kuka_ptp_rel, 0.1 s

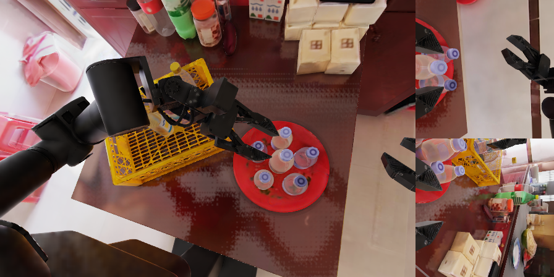R joints 42 -53 -37 -94 -44 -5 67, 349 -442 244, 59 71 -39, 77 -64 0, 46. L joints -42 19 -55 -124 23 63 -41, 305 -189 262, -11 -81 -58, -99 12 1, 49. Camera 195 -181 731, 19 27 -94, 25 -94 -22

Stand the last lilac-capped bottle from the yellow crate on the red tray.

R: GRIP(46.1)
L: PTP_REL {A1 -0.89, A2 -0.26, A3 1.41, A4 -1.15, A5 1.09, A6 2.32, A7 -0.43}
L: GRIP(48.6)
